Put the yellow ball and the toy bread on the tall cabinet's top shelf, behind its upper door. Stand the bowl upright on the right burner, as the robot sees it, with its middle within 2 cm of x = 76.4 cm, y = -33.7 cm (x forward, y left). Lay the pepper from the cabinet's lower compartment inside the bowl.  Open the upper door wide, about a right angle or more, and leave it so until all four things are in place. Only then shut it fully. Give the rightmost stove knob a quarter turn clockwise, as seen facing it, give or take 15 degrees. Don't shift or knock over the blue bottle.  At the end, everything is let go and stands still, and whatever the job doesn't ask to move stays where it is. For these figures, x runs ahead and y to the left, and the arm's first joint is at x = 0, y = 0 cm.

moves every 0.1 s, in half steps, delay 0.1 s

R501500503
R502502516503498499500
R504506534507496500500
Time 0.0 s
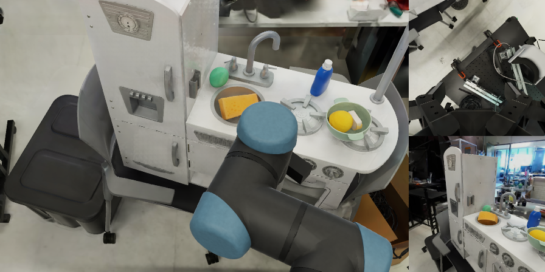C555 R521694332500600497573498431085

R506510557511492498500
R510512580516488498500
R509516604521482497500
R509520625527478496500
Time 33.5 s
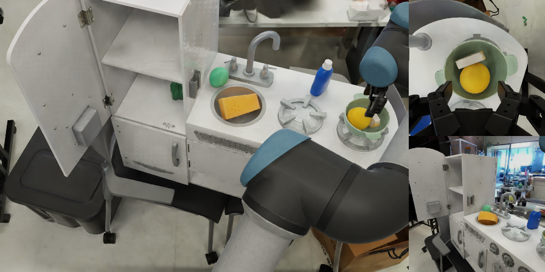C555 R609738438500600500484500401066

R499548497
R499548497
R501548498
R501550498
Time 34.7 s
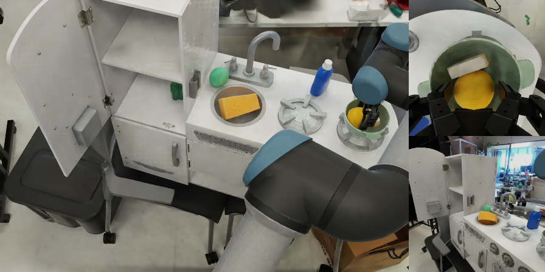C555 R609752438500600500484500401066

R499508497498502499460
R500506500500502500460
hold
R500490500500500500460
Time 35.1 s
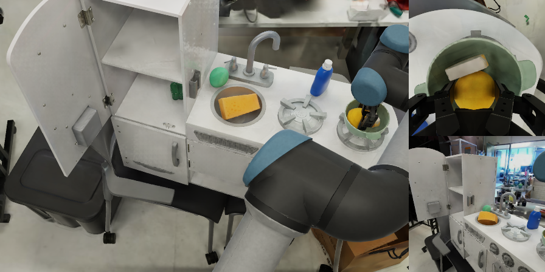C555 R609753438500600500484500401051

R500476500500500500460
R500464500500500500460
R500452500500500500460
R502444501
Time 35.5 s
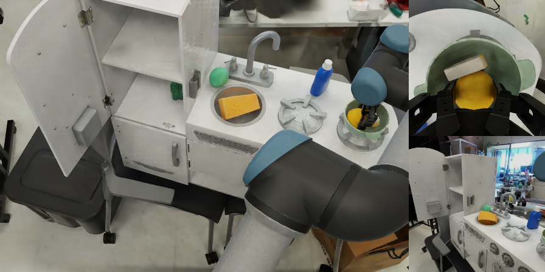C555 R609753438500600499484499401048

R501438503
R502436504
R502434504
R502432504
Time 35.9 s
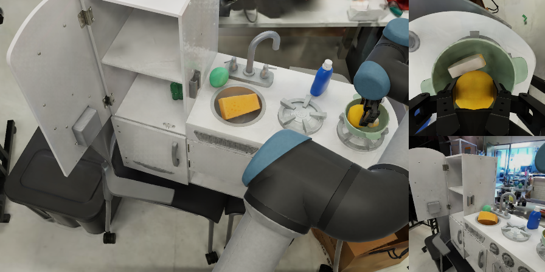C555 R609748437499600499483499401048

R502432504
R502432501
R502432501
R502444501
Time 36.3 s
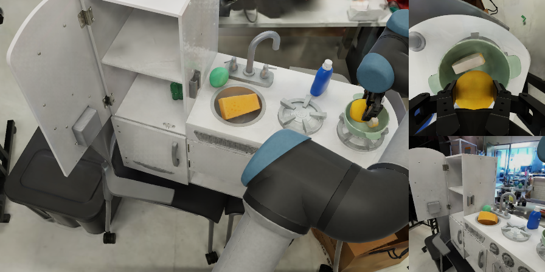C555 R609742437499600499483499401048

R501454503
R502466504
R502472504
R503476502
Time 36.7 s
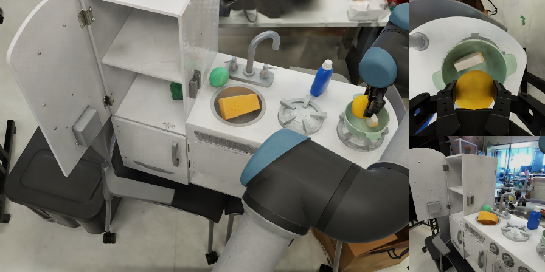C555 R609738437499600499483499401048

R502480501
R502482501
R502486501
R502492501
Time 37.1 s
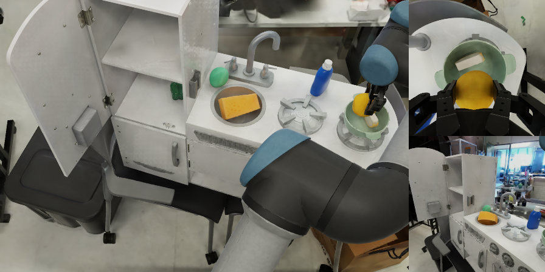C555 R609736438500600499483499401048

hold
hold
hold
R500504500
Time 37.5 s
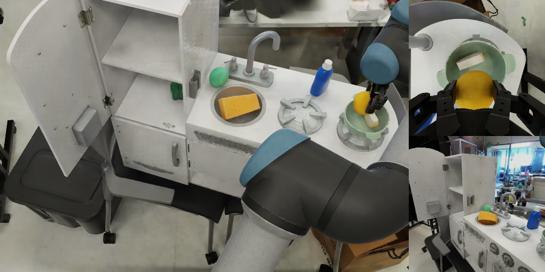C555 R609735438500600500484500401048

R500504500
R500504500
R500504500
R500504500
R500504500
R500504500
R482502505499496497490
R434496521499482487490
R359486540500464474490
R269470554501442458490
R293470546501450462490
R227456542504436450490
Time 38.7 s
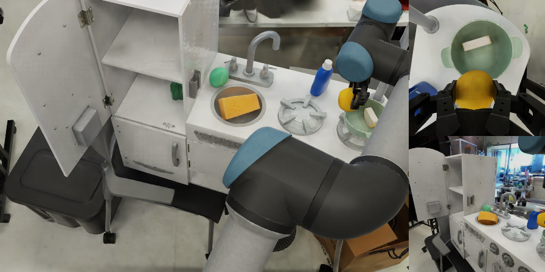C555 R596734442509600500496501400048

R290464525503452462490
R224448513507438449490
R285456503506452461490
R217438480511438450490
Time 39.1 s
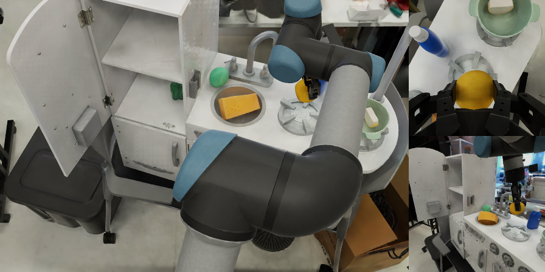C555 R567730446526596506520500402048

R278450477509452461490
R220432446516440450490
R284446450512454463490
R240430416516444453490
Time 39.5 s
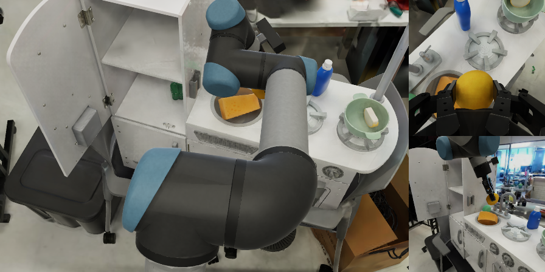C555 R541725445539591515539499408048

R303446429514458464490
R276434397517452459490
R271430375520452458490
R320442392517462466490
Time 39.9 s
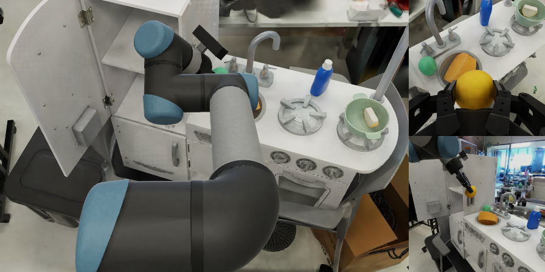C555 R510717435551580532558495419048

R335444387518464469490
R378454406515472477490
R418468432511482483490
R449478454507488490490
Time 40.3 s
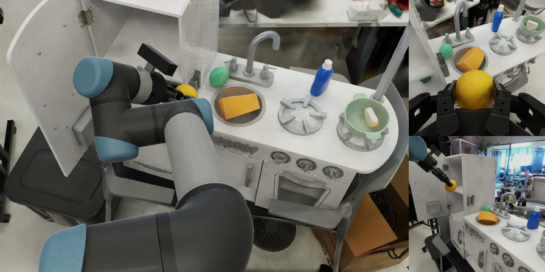C555 R491711424555571544569492428048

R473486475503494495490
R487492487
R494494491
R497496493
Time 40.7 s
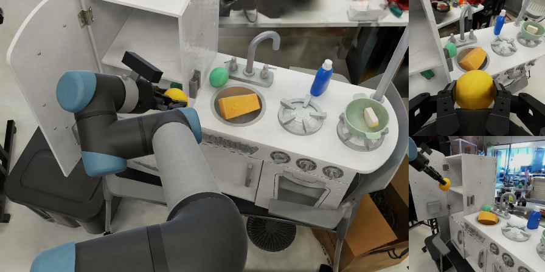C555 R485709419555568549572491431048

R498496496
hold
hold
hold
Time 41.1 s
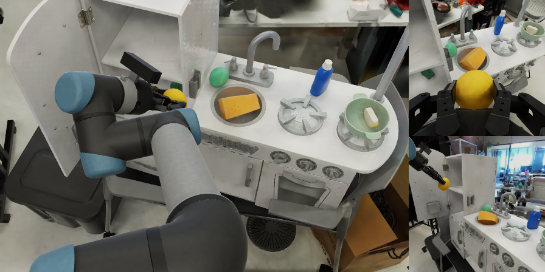C555 R484708418555567549572491431048

R495502516502498501490
R477502557503490502490
R452504617508478503490
R427510682512466503490
R405514734517454504490
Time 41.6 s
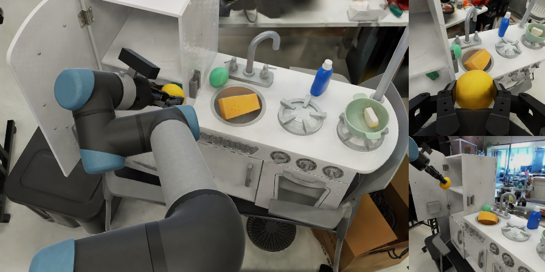C555 R483708422554567551573492433048

R420514696515462503490
R413520711519456500490
R412524712523454498490
R409528713525452495490
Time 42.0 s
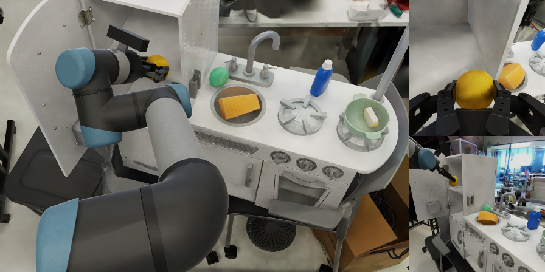C555 R471709449542564565585498447048

R417528694526454493490
R435526651522464493490
R458520601515476495490
R477516561509486497490
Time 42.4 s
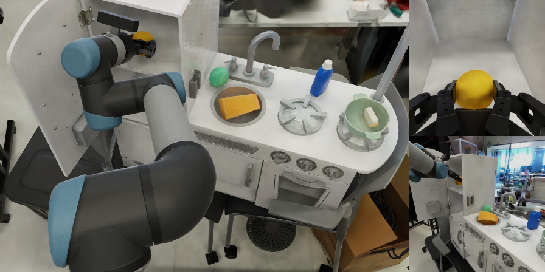C555 R461711470531556577593500462048

R490512534504492498490
R498510518
R501508510
R503508507
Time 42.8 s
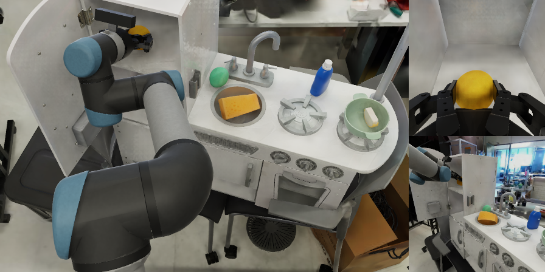C555 R458712477527553580595500468048

R504508505
R502506504
R502504501
hold
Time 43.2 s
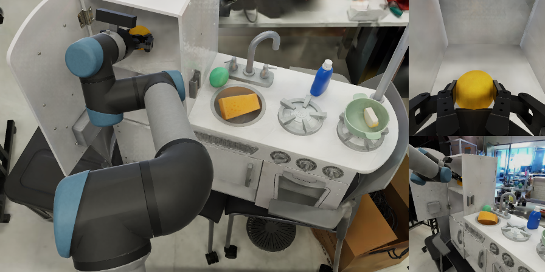C555 R458713477527553581595500469048

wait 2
R501504503
R503510507
R504516512
R506520516
R507522519
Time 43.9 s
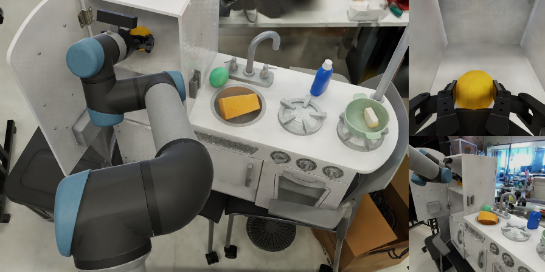C555 R459714478527553580595500469048

R506524520
R505518515
R502512511
R501506506502502501524
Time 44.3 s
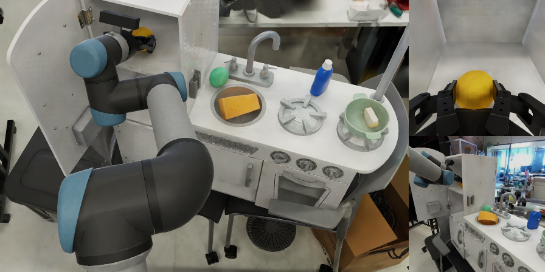C555 R460717480527553580595500469048

R501502503502502501524
R501500503502500501524
R499500502500500500524
R497494493500500500521
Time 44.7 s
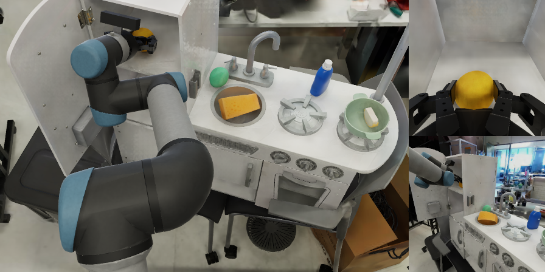C555 R460718481527553580595500468058

R494490484500500500507
R492484476
R489478469
R487474465
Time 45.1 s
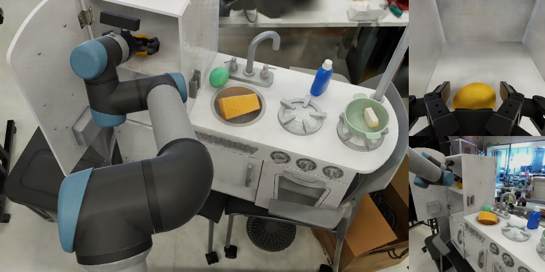C555 R460718480527553580595500468072

R486472462
R485470461500498500488
R486470460500498500488
R486468460500498500488
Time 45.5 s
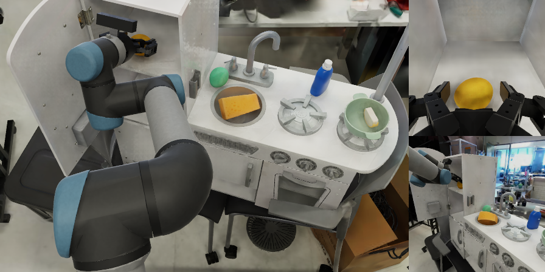C555 R458716476527553580595500468072

R486468460
R487474468
R491480477
R493486486
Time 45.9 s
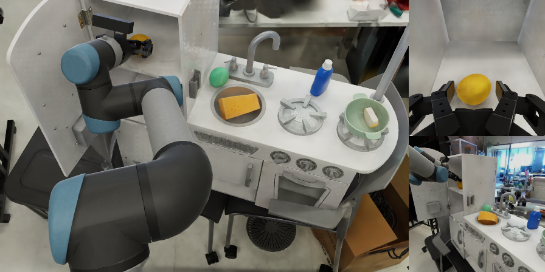C555 R457712472527553580595500469060

R494488491
R496492495
R498494496
hold
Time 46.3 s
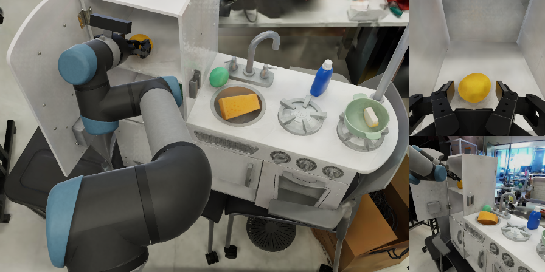C555 R456711470526553581595500469060

hold
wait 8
R508500495495498497500
R526490471486492488500
R550480437473482480500
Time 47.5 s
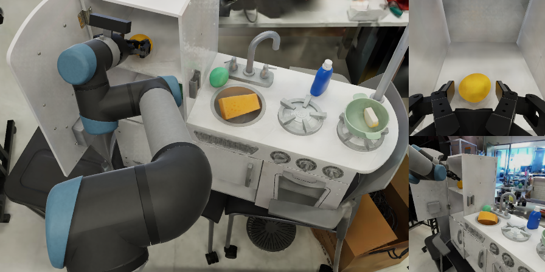C555 R456711470526553580595500469060

R577468393459470471500
R598464346449460464500
R607468310441452462500
R606478290442448465500
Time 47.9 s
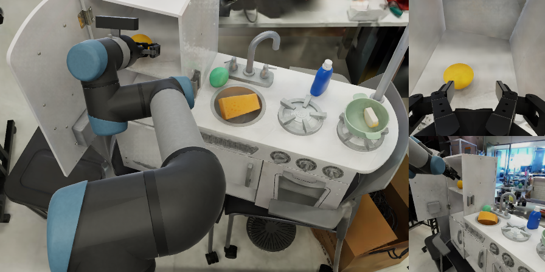C555 R464708460524562575597486480060

R591488294446452469500
R569496328457460479500
R545500379471474486500
R526500424483484494500
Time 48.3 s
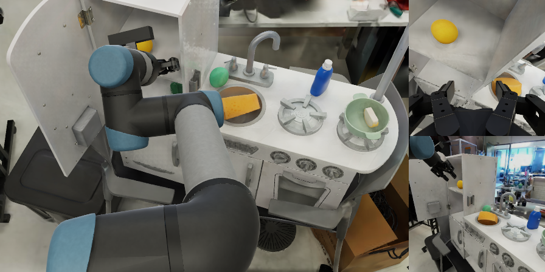C555 R475706439520574565596472502060

R513500458492492497500
R507500478
R503500488
R502498494
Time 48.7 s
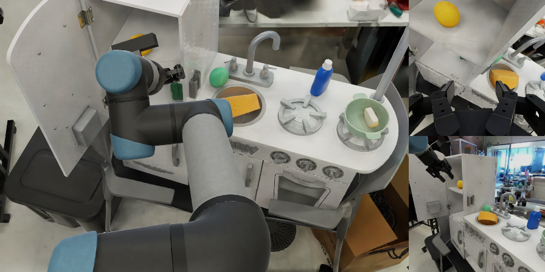C555 R478706430518578560595469510060

R502498497
hold
hold
R518504509497500498500
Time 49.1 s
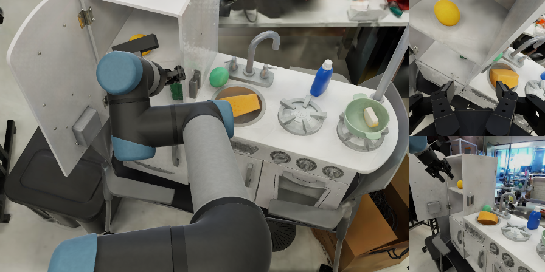C555 R478706429518578560595469511060

R569516533492500495500
R649536564482502491500
R748558592473502487500
R721554582474502488500
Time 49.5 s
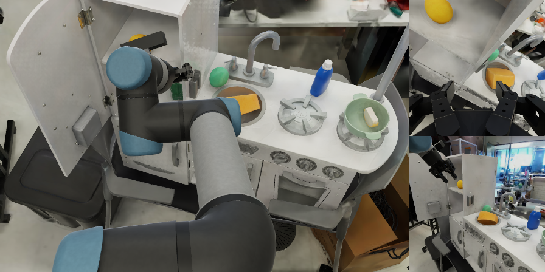C555 R486707433520579558594468512060

R795572585467502488500
R729556559474500492500
R806574554468500494500
R741558538476500496500
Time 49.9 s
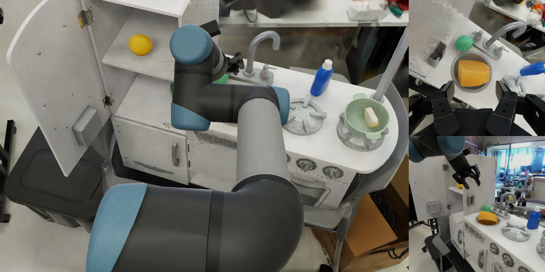C555 R516714442524584548592465515060

R819576524469500499500
R750562512477500499500
R818578492472500503500
R745560488479500503500
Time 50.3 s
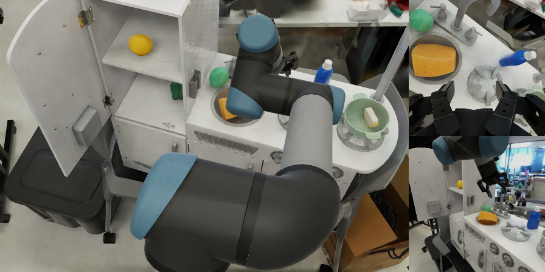C555 R546721446525588540592465519060

R796572467475500505500
R726556468482500505500
R755564449481498507500
R689550459485500505500
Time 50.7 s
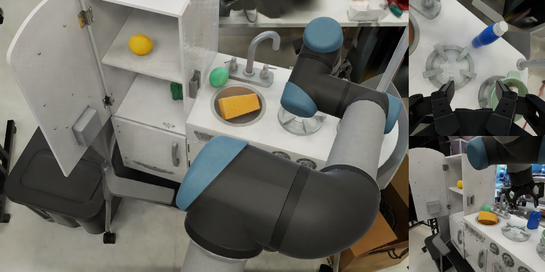C555 R582729443524592530592469522060

R694552448486498507500
R660544452488500507500
R617534464492500505500
R577526476495500504500
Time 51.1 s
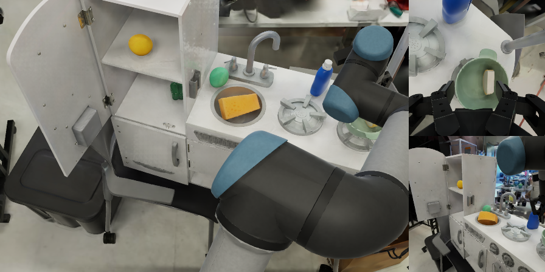C555 R605734437522594525593472524060

R541518488
R521512497
R510510499
R504508501
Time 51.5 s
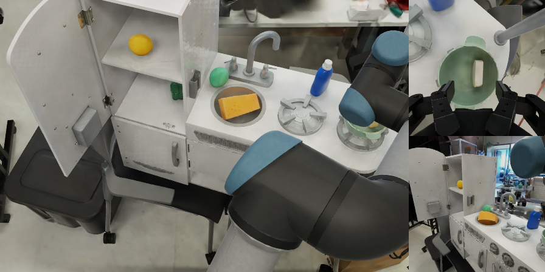C555 R612736435521595524593474525060

R502506501
R501504503
hold
hold
